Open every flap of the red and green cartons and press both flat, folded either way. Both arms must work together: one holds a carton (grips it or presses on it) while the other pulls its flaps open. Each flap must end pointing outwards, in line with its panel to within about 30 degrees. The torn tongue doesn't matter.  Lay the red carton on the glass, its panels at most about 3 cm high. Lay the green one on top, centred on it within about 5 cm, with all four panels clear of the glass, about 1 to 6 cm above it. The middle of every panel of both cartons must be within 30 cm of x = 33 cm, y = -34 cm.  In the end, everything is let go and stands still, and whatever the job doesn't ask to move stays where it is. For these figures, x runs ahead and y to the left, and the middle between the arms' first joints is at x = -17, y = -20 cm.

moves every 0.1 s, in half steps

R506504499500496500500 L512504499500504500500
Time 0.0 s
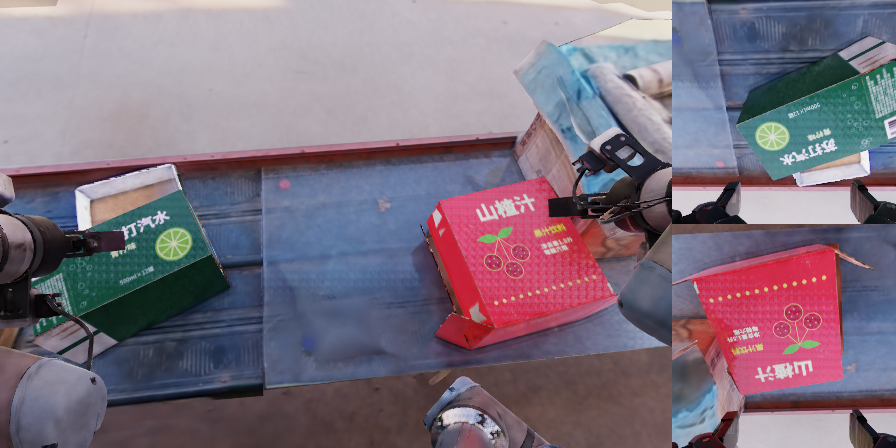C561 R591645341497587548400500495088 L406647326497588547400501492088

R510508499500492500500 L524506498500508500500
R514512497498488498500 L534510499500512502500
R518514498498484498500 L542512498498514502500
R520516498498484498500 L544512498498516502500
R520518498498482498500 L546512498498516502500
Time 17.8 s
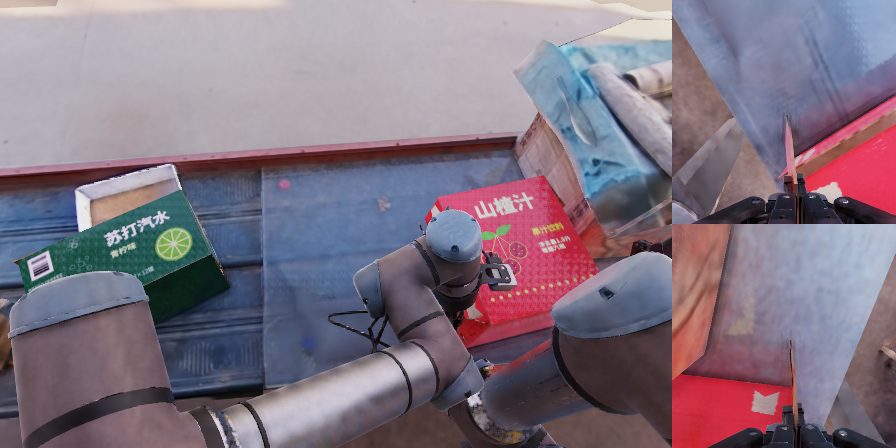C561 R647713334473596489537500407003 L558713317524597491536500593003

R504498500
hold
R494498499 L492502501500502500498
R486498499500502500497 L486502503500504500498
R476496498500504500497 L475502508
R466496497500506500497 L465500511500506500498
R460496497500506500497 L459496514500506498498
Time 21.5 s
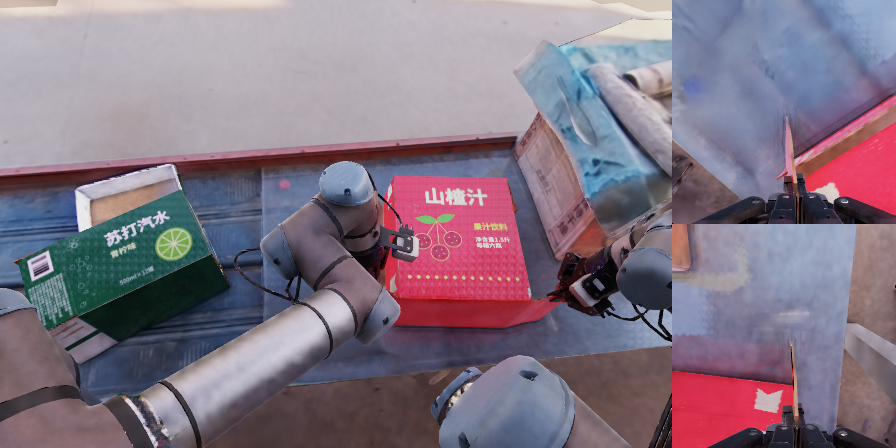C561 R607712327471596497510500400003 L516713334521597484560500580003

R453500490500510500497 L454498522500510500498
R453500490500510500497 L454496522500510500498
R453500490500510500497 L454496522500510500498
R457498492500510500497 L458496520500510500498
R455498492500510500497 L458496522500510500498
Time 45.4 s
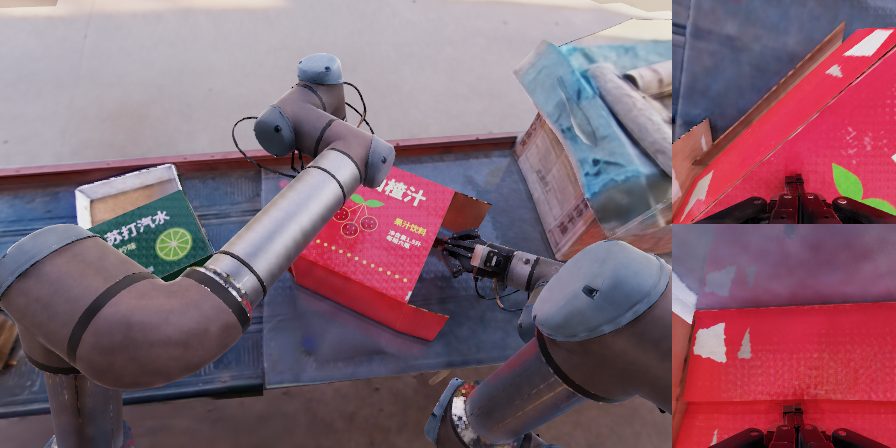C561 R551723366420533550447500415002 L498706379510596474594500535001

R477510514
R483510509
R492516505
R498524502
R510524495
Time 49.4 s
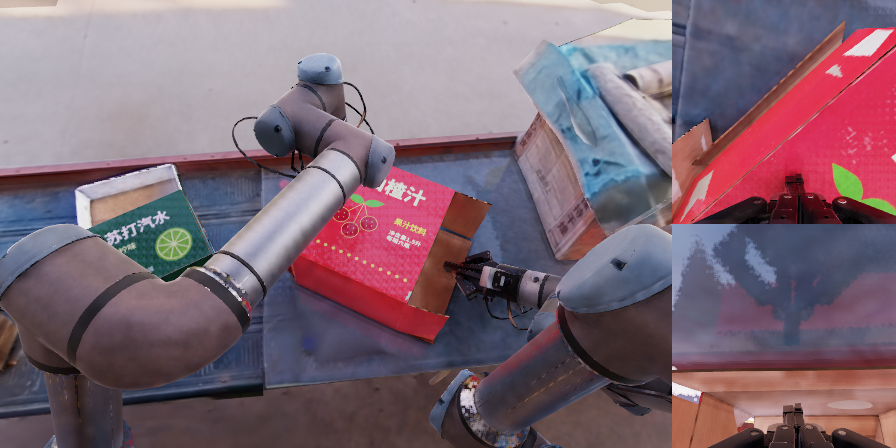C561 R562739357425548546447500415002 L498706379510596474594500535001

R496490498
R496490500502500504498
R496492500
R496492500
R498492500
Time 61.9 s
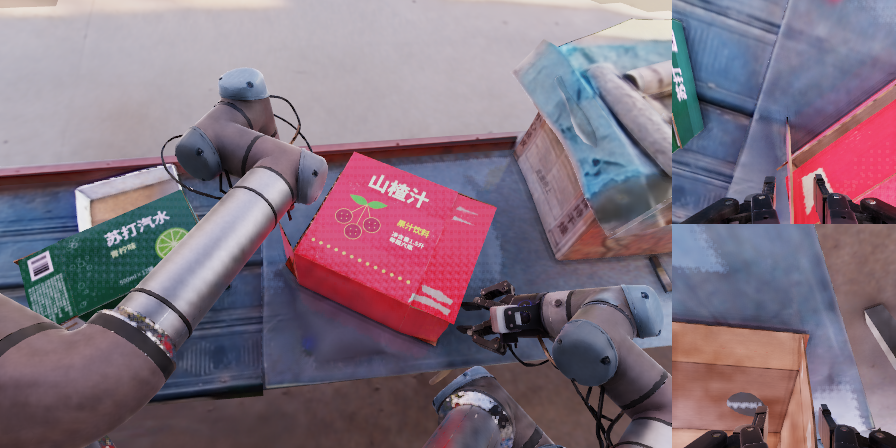C561 R560714317438576520468498405044 L468703367510596475591501541034

R495504490
R495504492
R495504492
R495504492
R495504492
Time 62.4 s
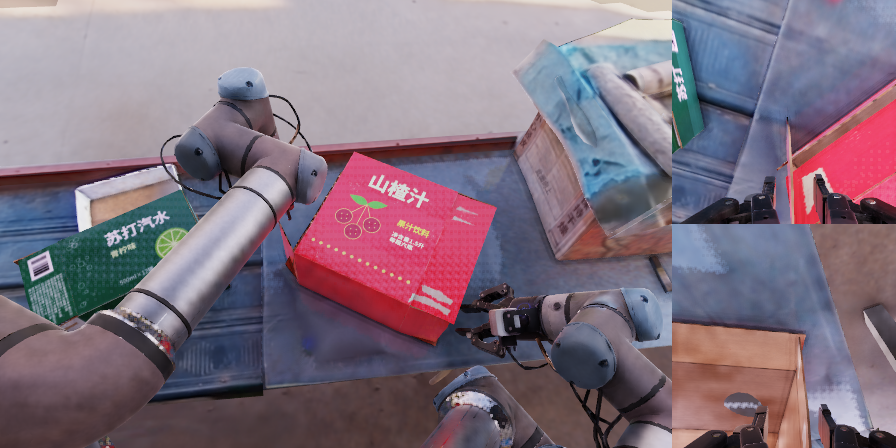C561 R559714316438576520468498405044 L468703367510596475591501541034

R495504492
R495504492
R495504492
R495504492
R497504494
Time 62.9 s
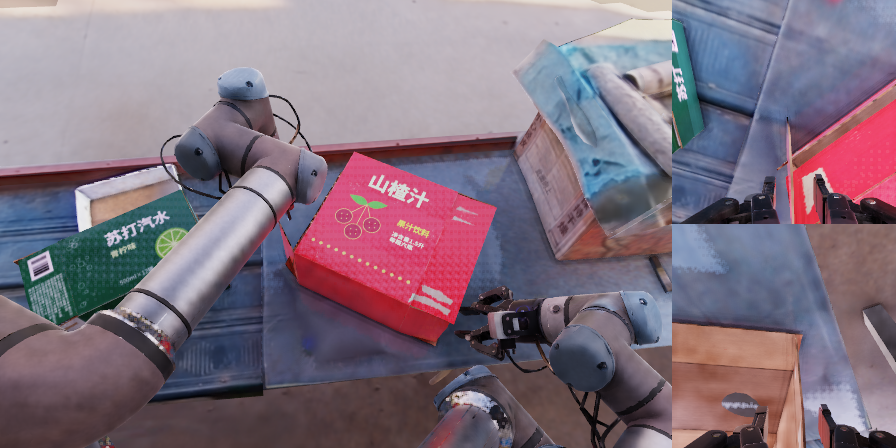C561 R559714315438576520468498405044 L468703367510596475591501541034

R497504494
R498504496
R498502498
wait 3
R492512501 L502510496
R484520503 L505522494
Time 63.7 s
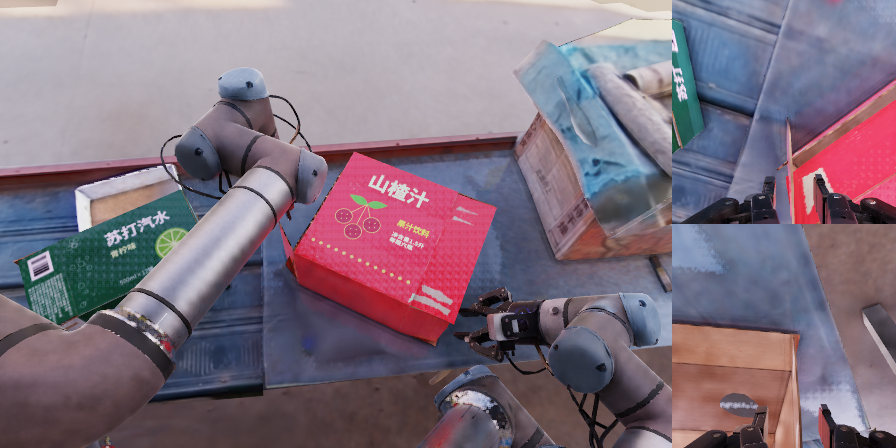C561 R558715314438576519468498405044 L468703367510596475591501541034

R478528504 L505532490498498502500
R473534506 L507540487
R475530506 L507534489
R475530506 L507536487
R473532506 L507536487
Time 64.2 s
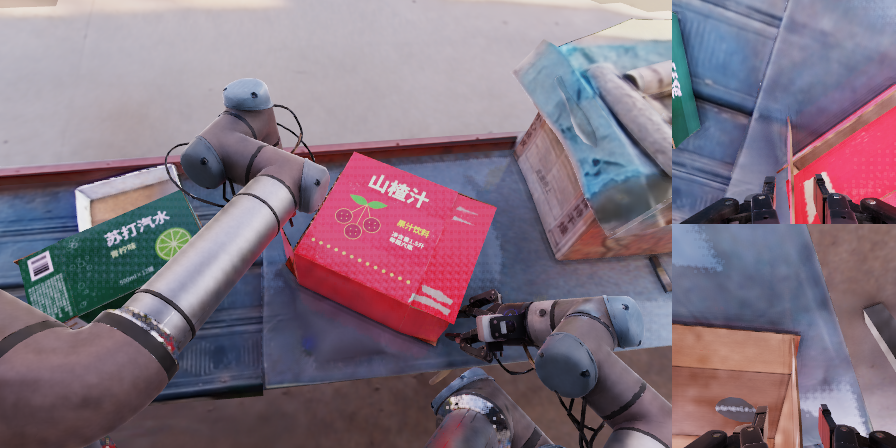C561 R555719315437576520468498405044 L469708365510596474591502542034

R471534506 L507540485
R471536506 L507542485
R475530506 L507536487
R475530506 L505526490
R473532506 L505516494
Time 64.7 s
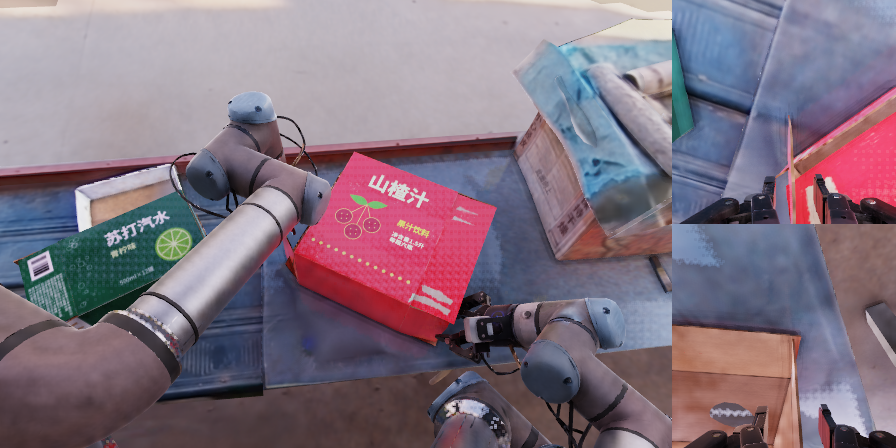C561 R551724316437576520468498405044 L469713363510596474591502542034

R471534508 L502510496
R469536507 L502506498
R473530506
R482522504500500502460 L502502498500500500467
R488512503500500502460 L500500498500500500467
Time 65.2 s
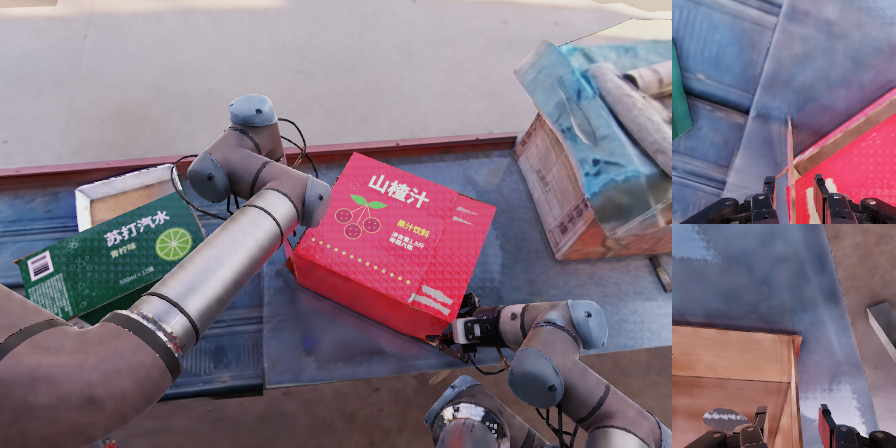C561 R547729317437575520468498405043 L470714363510596474591502542034

R494506501500500502460 L500500498500500500467
hold
R498500500500500500474 L500498500500500500480
R500500500500500500490 L500498500500500500495
hold
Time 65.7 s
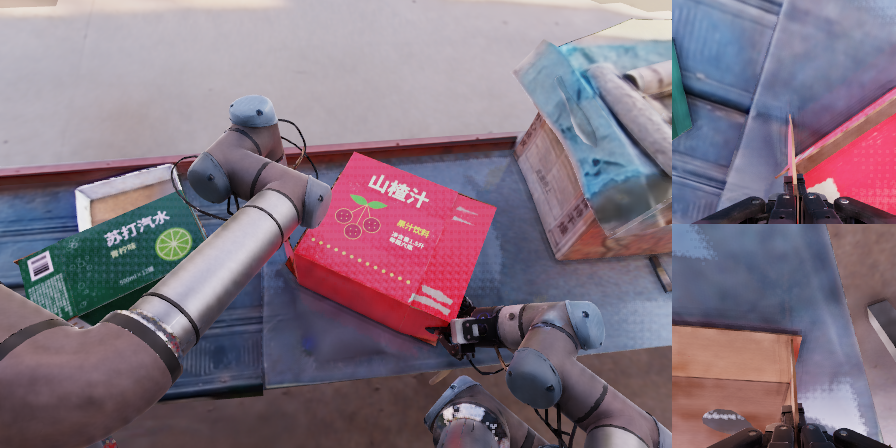C561 R547730317437575519468498405003 L470714363510596474591502542003

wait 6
R506498505 L504498504500496500498
R511496509 L508496505500494500498
R521494516 L511494507500486500498
R530490523500498498497 L516492505500482500498
R532490525 L516494505502480500498
R536492527 L516496503502474500498
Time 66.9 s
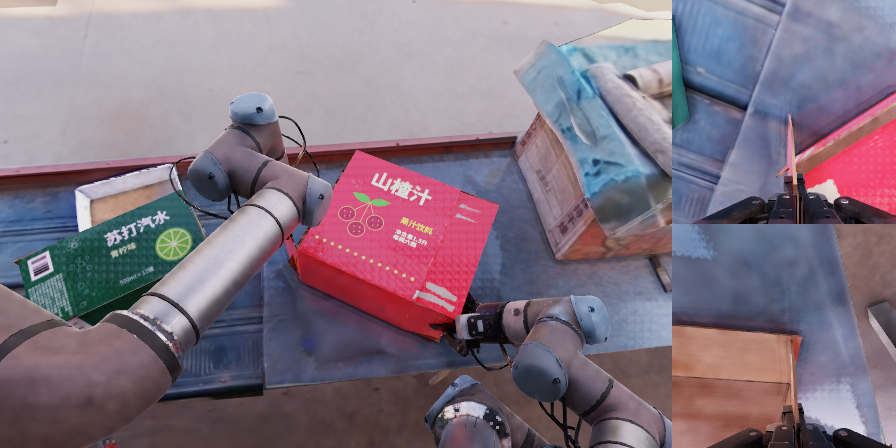C561 R549729319437575519468497405003 L471713364511596475588502548003

R538494529500496498497 L516496503502472500498
R540496530 L516498499502468500498
R538498527500496500497 L516500499500470500498
R540498528502496500497 L516500497500468500498
R540498528502496500497 L516502495500466500498
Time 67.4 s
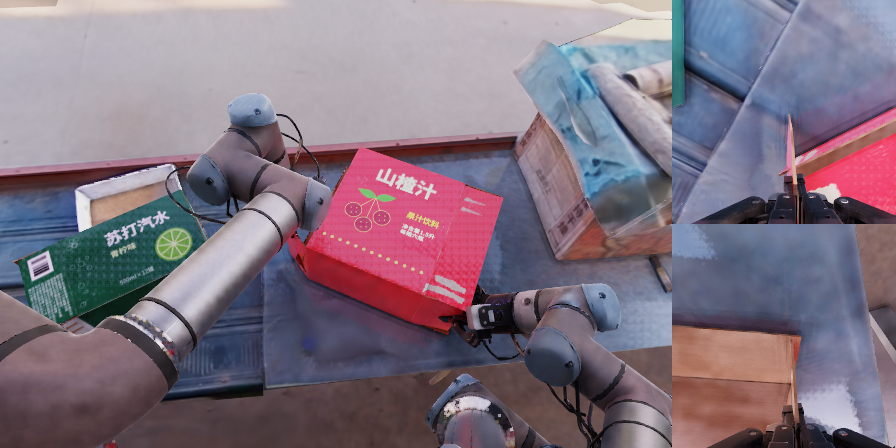C561 R555728323437575518470497405003 L474712364515596478579502561003

R542498530502494500497 L517502493500464500498
R536498525 L513502493500468500498
R536500527 L513502493500468500498
R536500527500496498497 L515502491500466500498
R538500529 L515502491502464500498
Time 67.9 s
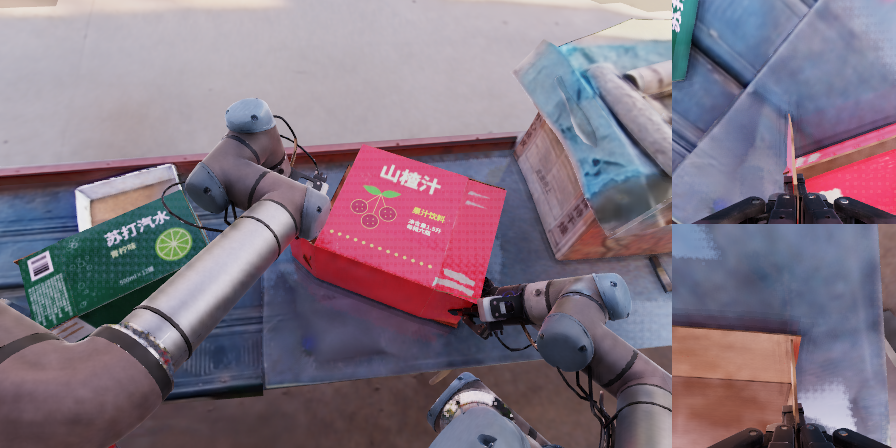C561 R560728326436575517472498404003 L476712363519596481567502574003

R532500523 L513502491502470500498
R534500525502496498497 L515502491502468500498
R534500525 L515502489500466500498
R536500527502494498497 L517502487500466500498
R530500523 L515502489500470500498
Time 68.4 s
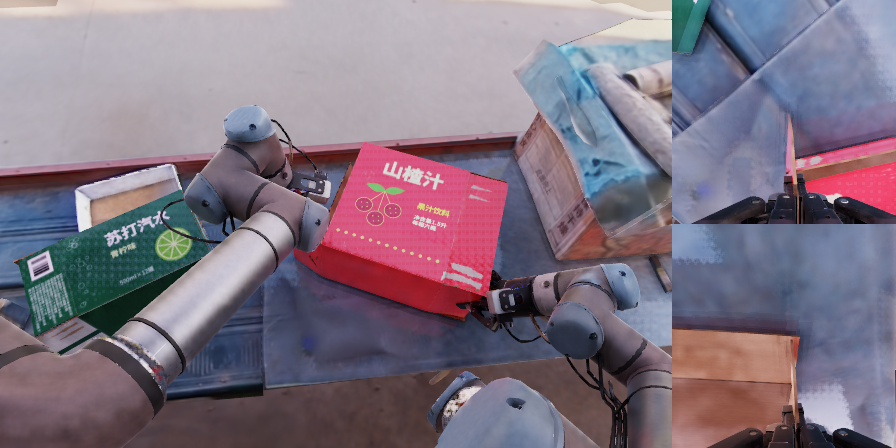C561 R565728330436575516474499403003 L478712362521597485553501585003

R530500523 L515504489500470500498
R528500521 L513504489500472500498
R528500521 L513504489500472500498
R526500520500496500497 L513504489500474500498
R525500518 L513504491500476500498
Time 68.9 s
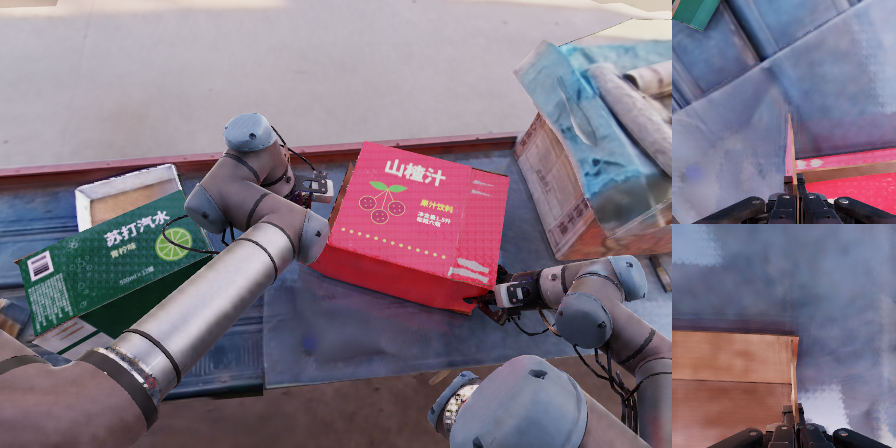C561 R569728333436576515476499403003 L481712360523597489540501591003

R523502518 L511506491500478500498
R521502516 L511506491502480500498
R519504516 L511506491502480500498
R517504514 L509506491502482500498
R517504514502498500497 L509506493500484500498
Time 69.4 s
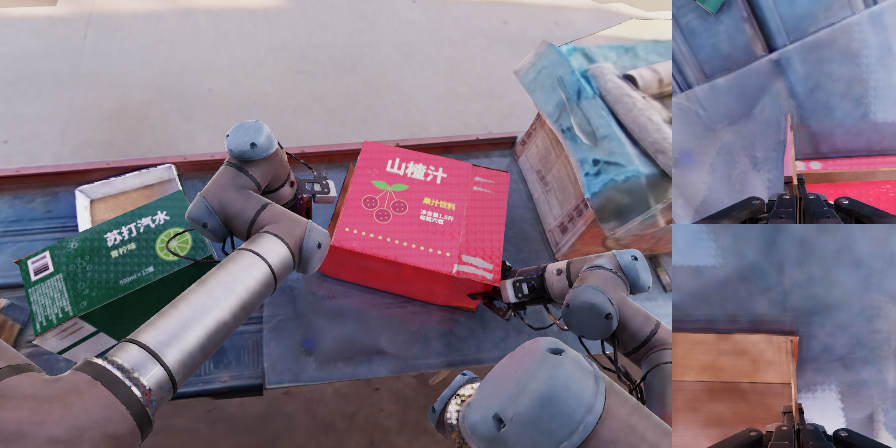C561 R571729335436575514477499403003 L482712359525597492530500595003

R515502511 L509506493500486500498
R513502511 L507506495500488500498
R513502509 L507506495500488500498
R511502509 L505506494500490500498
R511502509 L505504494500490500498
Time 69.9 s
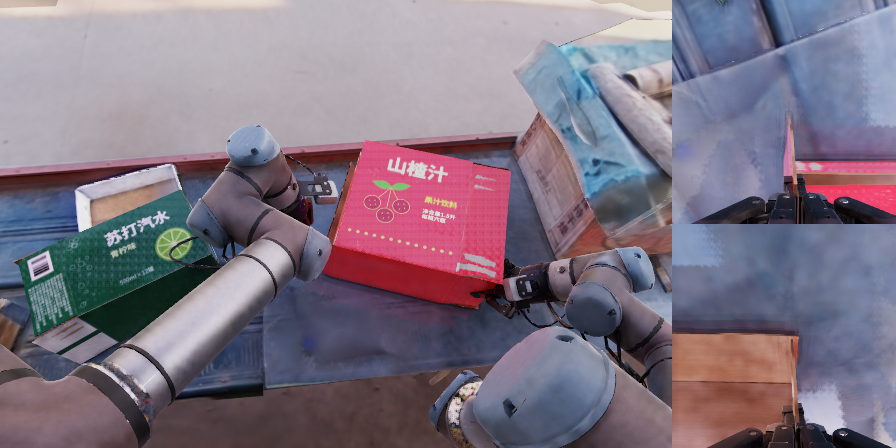C561 R573729336436575514478499402003 L484713359525597494524500597003

R509502509 L505504494500492500498
R509502509500498498497 L504504496500492500498
R509502507 L504504496500492500498
R509502507 L504504496500492500498
R507502507 L504504496500492500498
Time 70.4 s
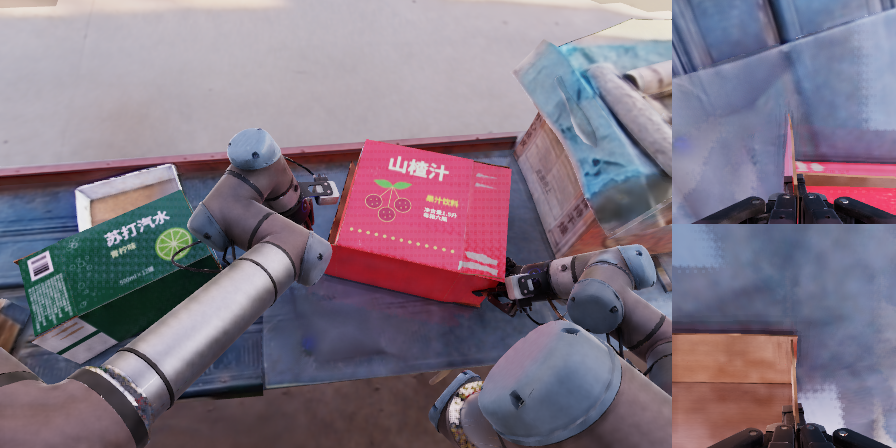C561 R574729337436575514478499402003 L484713358526597495520500598003

R507500507 L504504496500492500498
R507500507 L504504496500492500498
R507500507 L502504496500492500498
R507502507 L503506494500492500498
R507502507 L503506494500494500498
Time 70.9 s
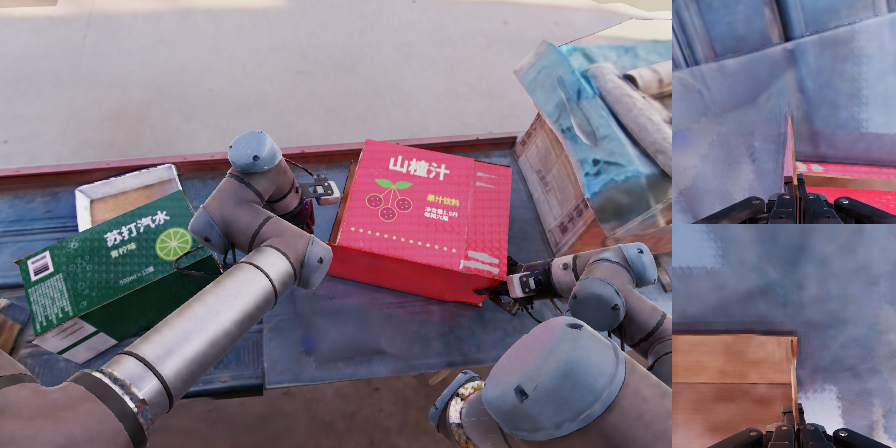C561 R575729338436576513479499402003 L485713358526597496516500599003

R505502507 L502504496
R504500504 L502504498
R502500504
hold
hold
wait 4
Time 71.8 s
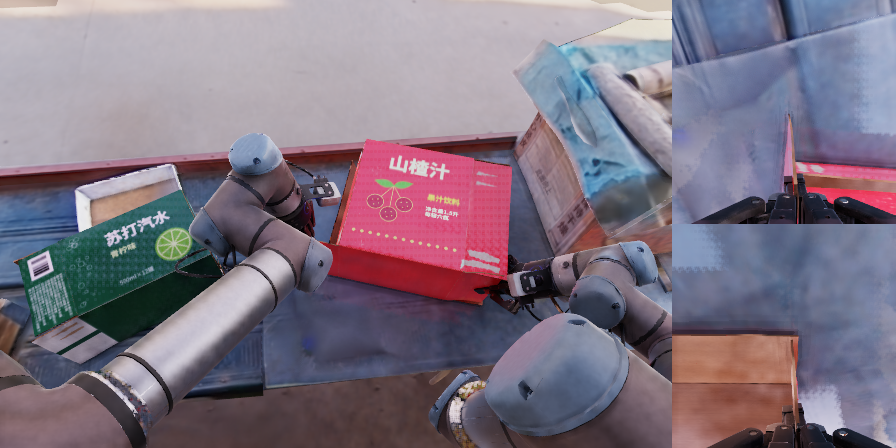C561 R576730339436576514479499402003 L485714357526597496514500599003

hold
R500500498500498500534 L500500498500500500535
R500500498500498500534 L500500500500500500535
R500500498500498500534 L500500500500500500535
R500500498500500500534 L500500500500500500535
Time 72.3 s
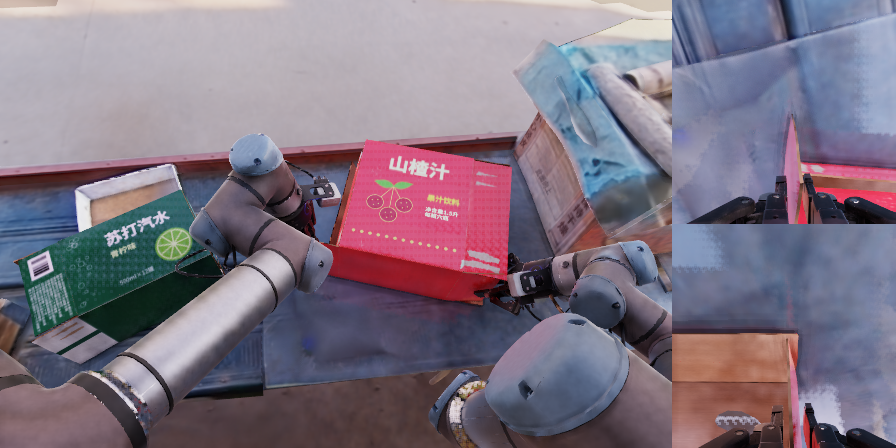C561 R576729339436576513479500402027 L485714357526597496514500599023

R502500498500500500518 L498498500500500500522
L498498500500500500507
hold
hold
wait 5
R522472496 L494476501
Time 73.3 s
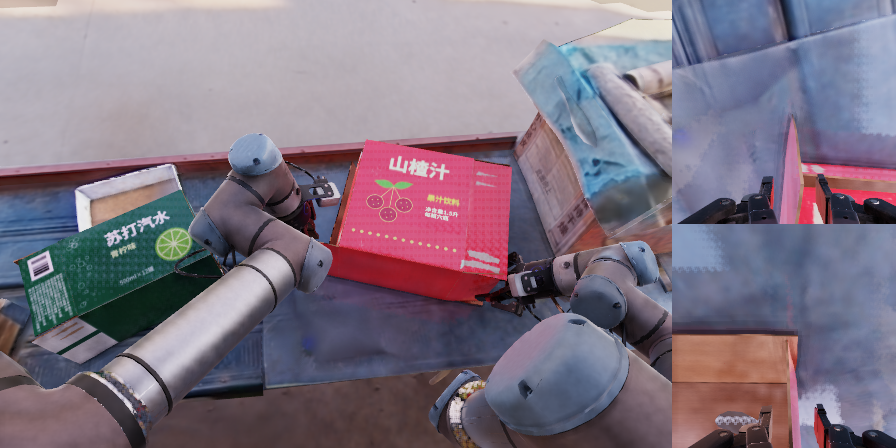C561 R576729338436576513479500402037 L485714357526597496514500599037

R545444490 L488452503
R569418486 L484430505
R586398483 L480414504
R571406488500500498486 L485432511498502496491
R553418493500500498486 L490454517499502492491
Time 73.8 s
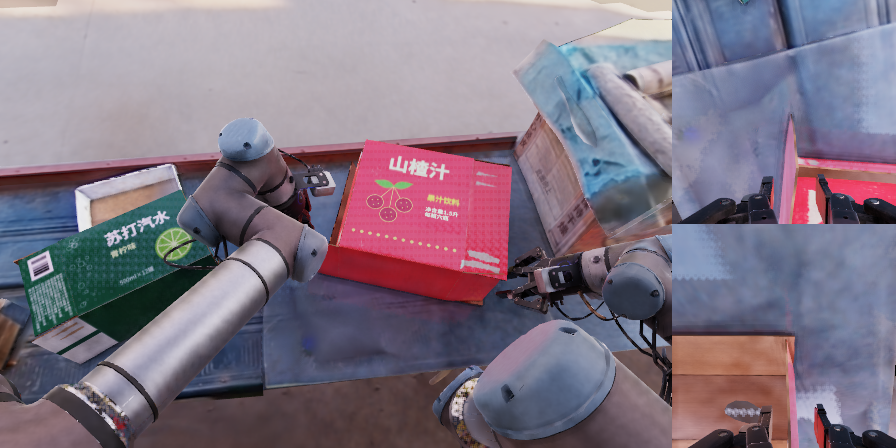C561 R585718337436576513479499402037 L483705358526596496515500599037

R532430499500500496486 L496476524497504490491
R518440504 L500490528497506488490
R511444507499500494500 L503500532497506486500
R507448509499500494500 L503504532495506486500
R507448509499500494500 L505506535495506484500
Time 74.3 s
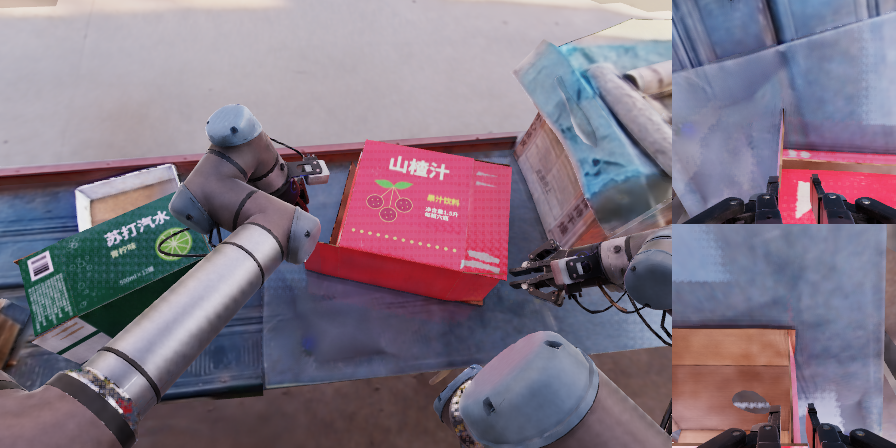C561 R588709337438577513479500402023 L483702362532594494517501599027

R505450508499500494500 L505508535495506484500
R501454516499500492491 L505508537495508484491
R494460524499500492491 L505508539496508482491
R489464529499500492491 L507508539496508482491
R485466533499500492490 L506510541496508482490
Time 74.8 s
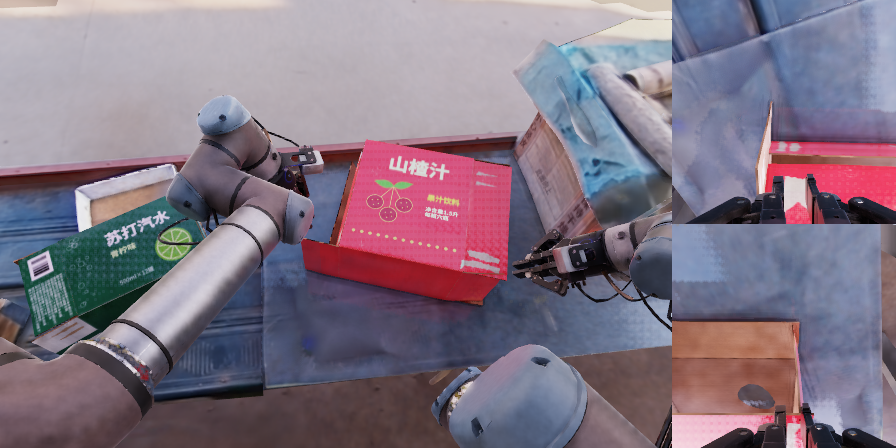C561 R588703339441580512479499402014 L483703367540591490521501598019

R485468537499500490500 L506510541496508482500
R485468537499500490500 L504510541496508482500
R487474533499500492500 L505508535497508484500
R485478535499500492495 L505510533497506484492
R483484537499500492500 L505510531497506484492
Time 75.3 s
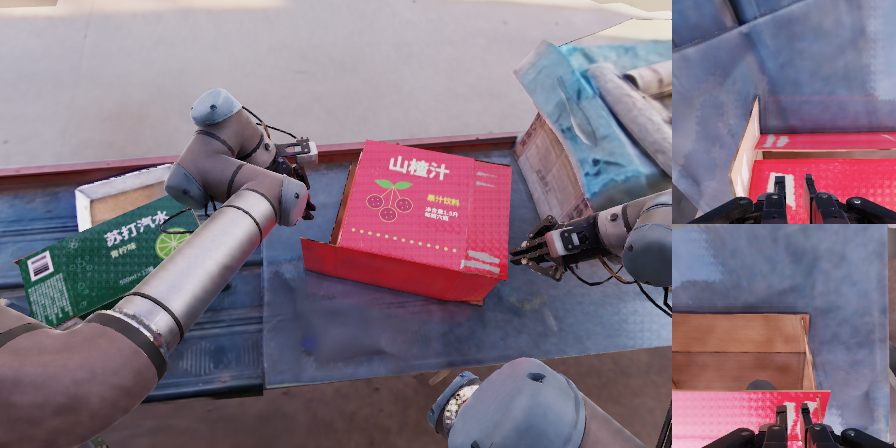C561 R586699344444582512478500402013 L484704372548587487525501597017

R478488540499500492500 L507510531495506484492
R476490542499500492490 L507510533495506484490
R476490544499500492500 L507512533495506484500
R476490544499498492500 L507512533495506486500
R476490544499498492500 L507512533495506486500
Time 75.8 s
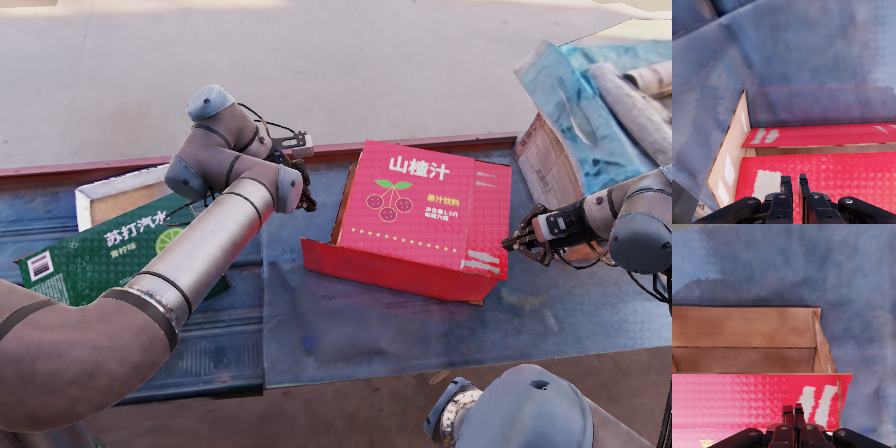C561 R582697350448585511478500402002 L485705377555582483528501596007

R476490544499498492505 L507512533495506486500
R476492544499500492500 L509514531495506486500
R476492544497500492500 L511516531495506486500
R474492544497500492500 L513518529495506486500
R474492544497500492495 L513518529495504486500
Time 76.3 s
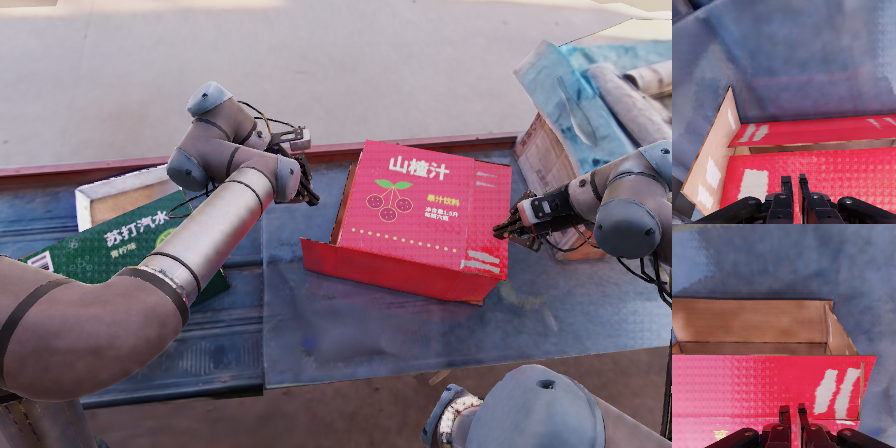C561 R579696357451587510479499402008 L486707382560577480531500595007

R474492544499500492494 L513518529495504488500
R474492544499500490494 L513518529495504488500
R474492544499500490493 L513520529495504488500
R476492544499500492500 L514520527495504488500
R474494542499500492500 L515522529495504486500
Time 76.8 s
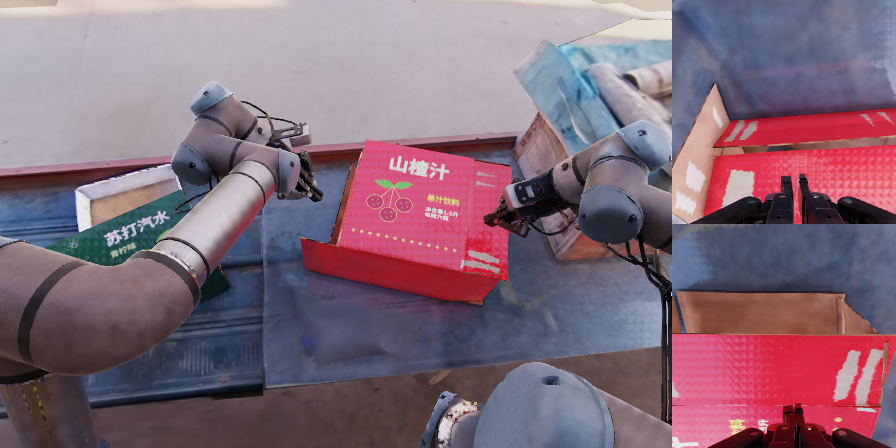C561 R575695363455589509479499402001 L488709386565572477533500594007

R472498540 L517522530495504486500
R468502539 L519524532493504485500
R466504539 L521526534493504485500
R466506539500500496500 L521526534493504483500
R465506537 L521528534493504483500
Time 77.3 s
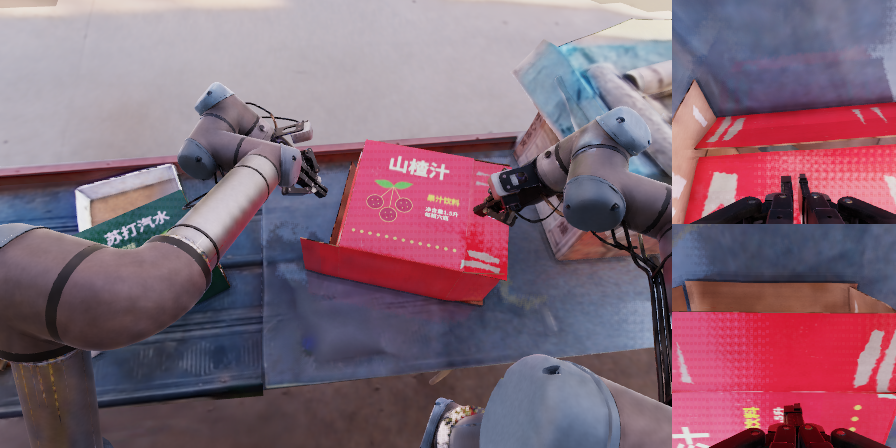C561 R570695368457590509478499402001 L491713391570566473535501594007

R471504532 L518524528495504488500
R471506528 L517524530495504488493
R469510527 L517524530495504486493
R468512525 L519524532493504485493
R468514525 L519524532493504485493
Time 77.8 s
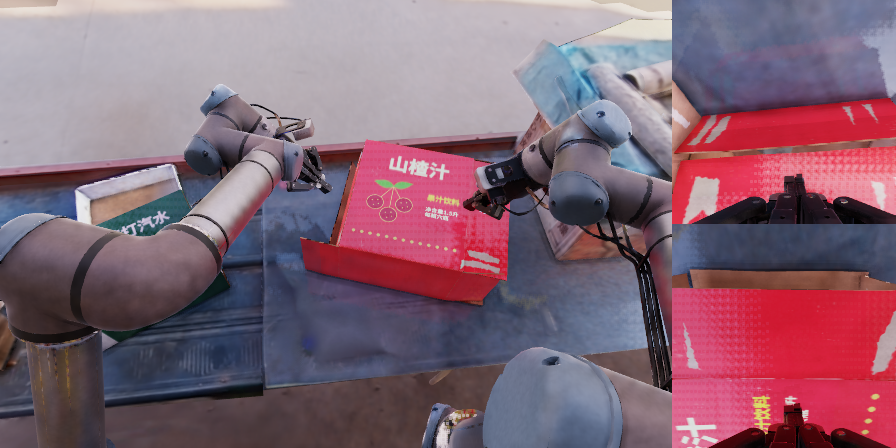C561 R566697372458590509478500402001 L494716395574560470537500593001

R468514523 L517524530493504485500
R470512521 L516522527495504488500
R472510520 L516522525495504488500
R476510518 L514520521495502490500
R483512515 L511514515497502494500
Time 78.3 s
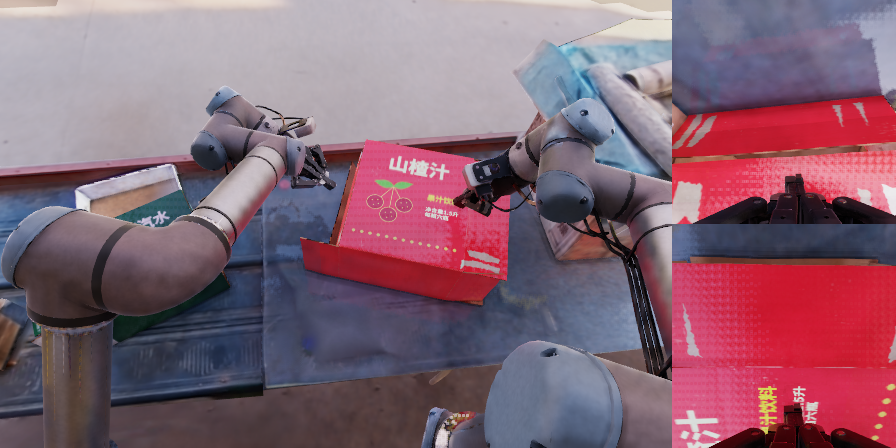C561 R562699375458590509478500402001 L496718399577554467539500592001

R489514509 L507510511
R493516507 L503508506
R496518504 L502506502
R496520502 L500506502
R498518500 L500504500
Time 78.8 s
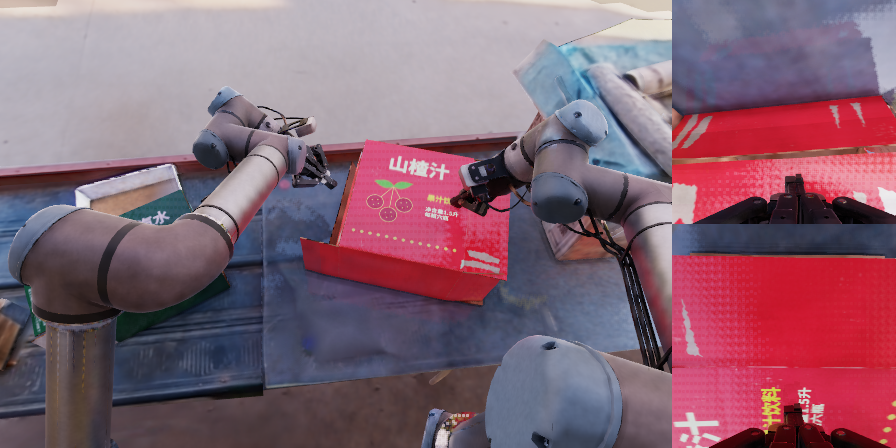C561 R561701376458590509478500402001 L497719400578553466539500592001

R498518500 L500504500
R498516500
R498514500
R498512500
R498512500
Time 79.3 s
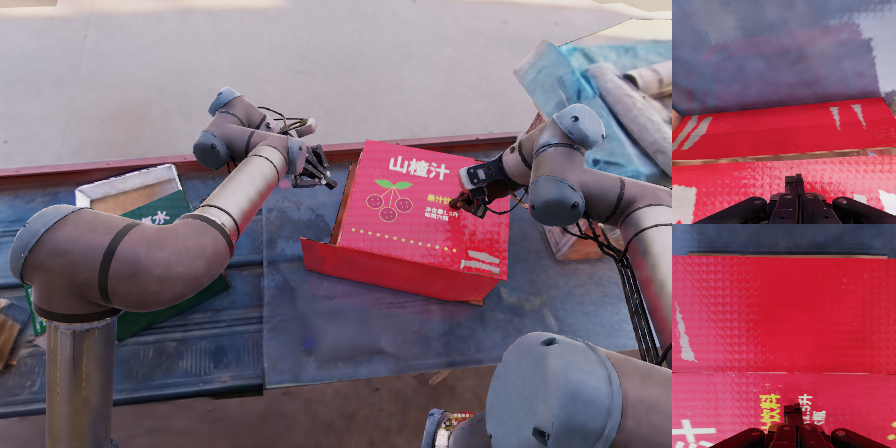C561 R561703376458590509478500402001 L497720400578553466539501592001

R498510500
R498510500
R498510500
R498510500
R498510500
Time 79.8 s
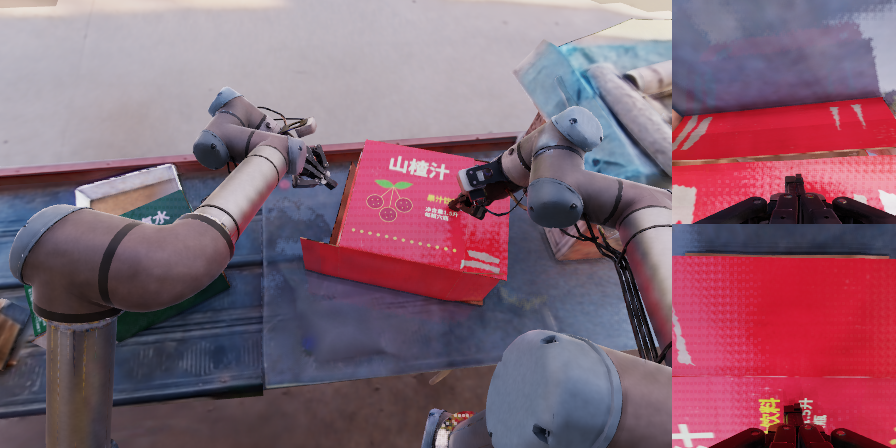C561 R561704376458590509478500402001 L497720400578553466539501592001

R498510500
R498510500
R498510500
R498510502
R498508502
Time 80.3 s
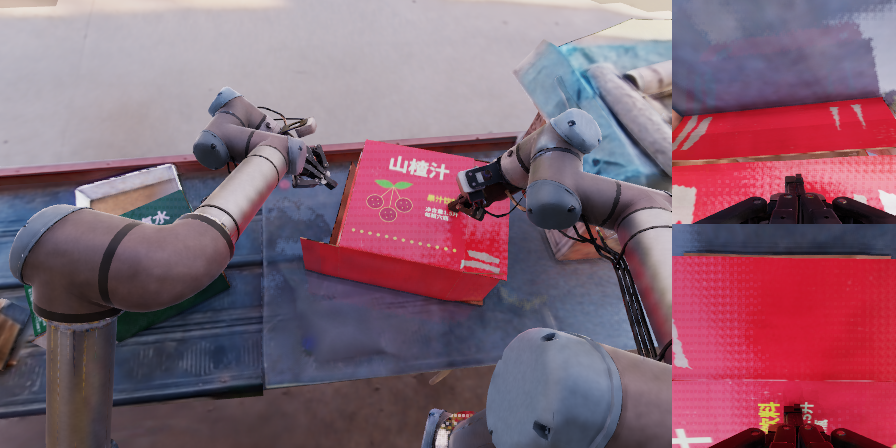C561 R561705376458590509478500402001 L497720400578553466539500592001

R498508502
R498506500
R498506498
R498506498
R498504498
R498504498
R498504498
R498504498 L510506497
R498504498 L519514494
R498504498 L529520490
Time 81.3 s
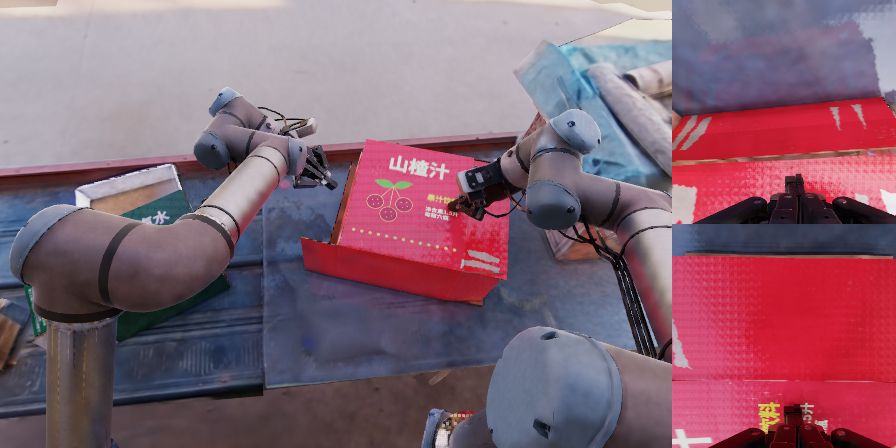C561 R561705377459590510478500402001 L498720400578553466539500592001

R498504498 L535524489500502500500
R498504498 L537526489
R498504498 L539530487
R498504498 L539532487
R498504498 L539532485500502500500
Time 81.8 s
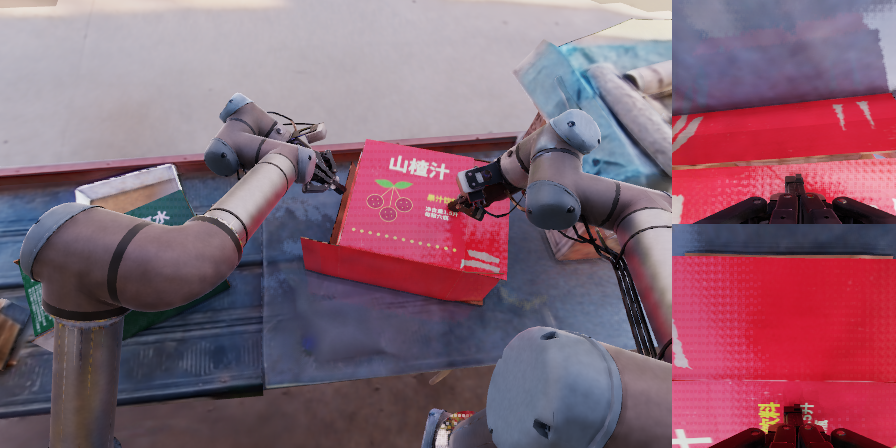C561 R561705377459590510478500402001 L503723398578553466540500592001

R496504498 L539532485
R496504498 L539530487500504500500
R498504498 L531528489
R498504498 L523526492
R498504498 L510528495
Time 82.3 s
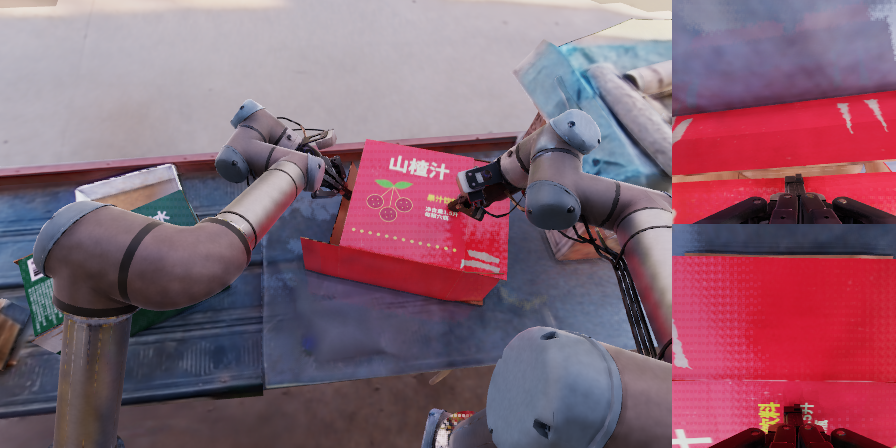C561 R561705377459590510478500402001 L508726397577553465541500591001

R498504498 L500532498
R498504498 L486532501
R498504498 L476532504
R498504498 L471528506
R498504498 L467530507
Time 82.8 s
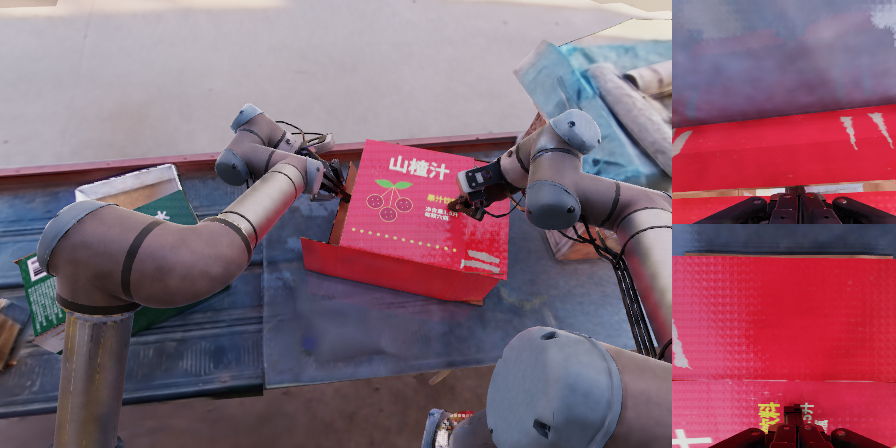C561 R561705377458590510478500402001 L506730397577553465542500591001

R498504498 L465530507
R498504498 L463532509500500502500
R498504498 L463534511
R498504498 L469528509
R498504498 L471532508
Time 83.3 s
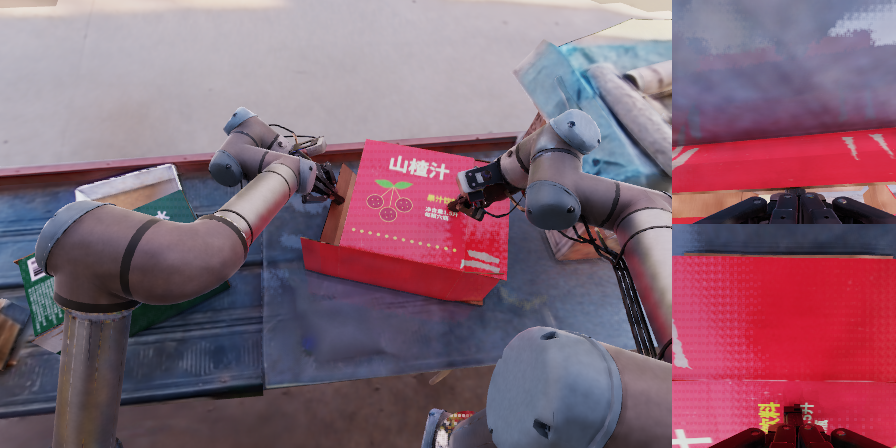C561 R561705376458590510478500402001 L501734398577554465542500591001

R498504498 L473536508
R498504500 L473540506500500502500
R498504500 L473544508
R498504500 L477536506
R498504498 L482538504502500502500
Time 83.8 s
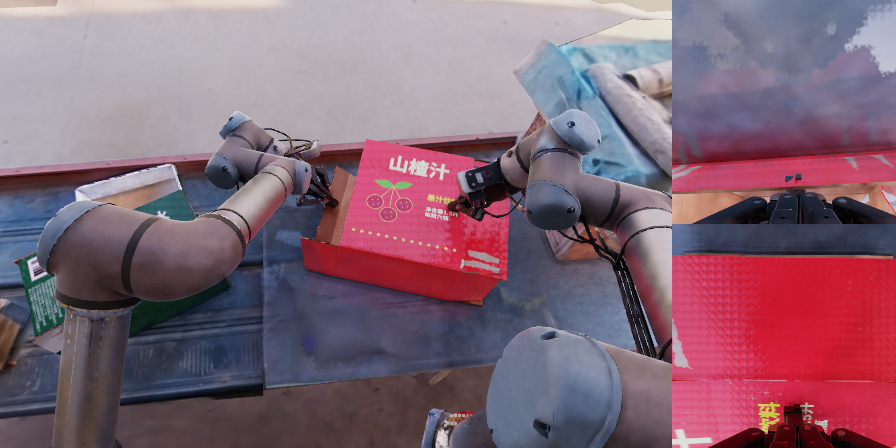C561 R561705376458590509478500402001 L497739399576554465542500591001

R498504498 L484542505
R498504498 L486546505
R498504498 L486550503502500504500
R498504500 L488544503
R498504500 L496522502498500498500
